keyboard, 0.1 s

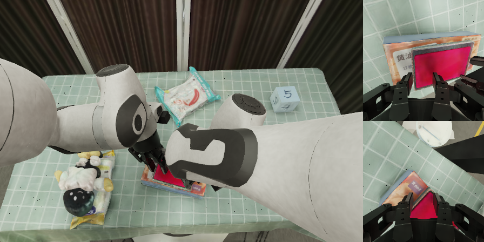R 36 674 174, -28 94 -20, -81 -34 -48, 34. L -68 667 212, 22 92 -33, 91 -31 -26, 34. Camera 756, 0 88 48, 100 0 0

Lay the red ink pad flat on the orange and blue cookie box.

R> x1 L> x1
